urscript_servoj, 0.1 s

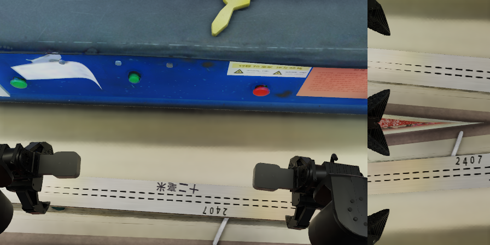R joints -13 -52 46 -122 36 57 73, 325 -257 83, 5 5 -100, 99 -10 4, 95. L joints -9 59 -37 -119 -29 46 -71, 338 312 84, 5 -4 -100, -100 -6 -5, 95. Camera 167 -14 950, 37 1 -93, 3 -100 0
servoj([-0.2224, -0.9038, 0.8081, -2.1300, 0.6344, 1.0025, 1.2818]) # right
rq_move(0) # right
servoj([-0.1499, 1.0358, -0.6539, -2.0712, -0.5124, 0.8031, -1.2370]) # left
rq_move(0) # left

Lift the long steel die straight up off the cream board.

servoj([-0.2552, -0.8873, 0.8517, -2.1001, 0.6619, 0.9881, 1.3076]) # right
servoj([-0.1840, 1.0222, -0.6983, -2.0449, -0.5433, 0.7787, -1.2637]) # left
